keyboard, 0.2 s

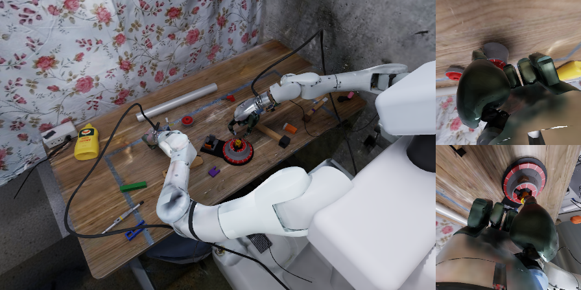R 93 894 707, -17 87 -46, 94 -1 -35, 33, tips 41 -135 244, 42 -178 244, 37 -138 147, 59 -137 142, 72 -143 123. L -243 966 726, 13 97 21, -91 3 42, 62, tips -39 137 233, -38 214 231, -9 153 138, 12 156 132, 27 165 118. Camera 1002, 0 81 59, 100 0 0

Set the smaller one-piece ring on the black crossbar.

R> z2 L> r15 s1 x43
